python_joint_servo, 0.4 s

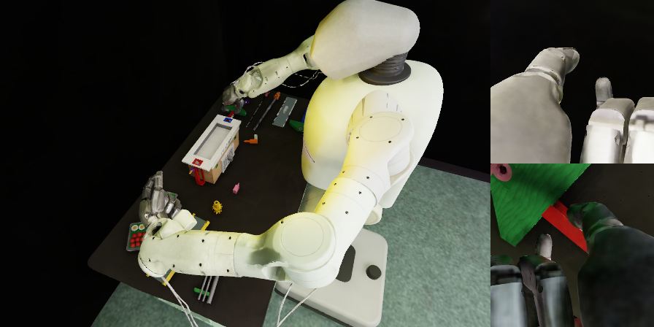R joints 76 -38 -7 63 -117 18 -16, 577 -297 28, 5 -26 -96, -100 1 -5, 29, tips -32 -77 200, -28 -111 199, -15 -76 100, 4 -80 92, 22 -87 79. L joints 73 -70 7 63 24 45 -23, 522 361 299, 20 -91 37, 58 -20 -79, 32, tips -35 84 195, -33 123 194, -12 79 98, 5 80 91, 24 86 80. Camera 148 690 863, 22 -61 -76, -94 -34 0
right.servo_j([1.318, -0.659, -0.130, 1.094, -2.039, 0.319, -0.273])
right.gripper.move(0.029)
right.move_thumb(-0.032, -0.077, 0.200)
right.move_index(-0.028, -0.111, 0.199)
right.move_middle(-0.015, -0.076, 0.100)
right.move_ring(0.004, -0.080, 0.092)
right.move_little(0.022, -0.087, 0.079)
left.servo_j([1.273, -1.222, 0.116, 1.105, 0.413, 0.778, -0.408])
left.gripper.move(0.032)
left.move_thumb(-0.035, 0.084, 0.195)
left.move_index(-0.033, 0.123, 0.194)
left.move_middle(-0.012, 0.079, 0.098)
left.move_ring(0.005, 0.080, 0.091)
left.move_little(0.024, 0.086, 0.080)

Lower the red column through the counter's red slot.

right.servo_j([1.308, -0.646, -0.133, 1.066, -2.043, 0.303, -0.265])
right.gripper.move(0.032)
left.gripper.move(0.033)
